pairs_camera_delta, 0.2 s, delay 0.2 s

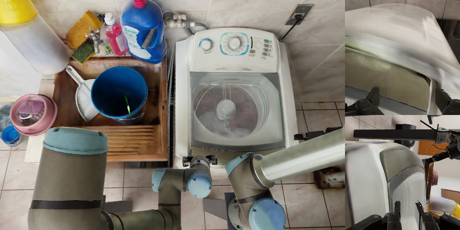R 564 98 991, -94 7 33, -34 -24 -91, 24. L 123 181 994, 12 -13 98, -99 10 13, 80. Camera 991, 1 -34 -94

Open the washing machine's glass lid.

R: position x=+0 y=+0 z=+0 | L: position x=+1 y=-6 z=+22 rotation rx=-0.2 ry=-0.7 rz=+1.4 grip=-1
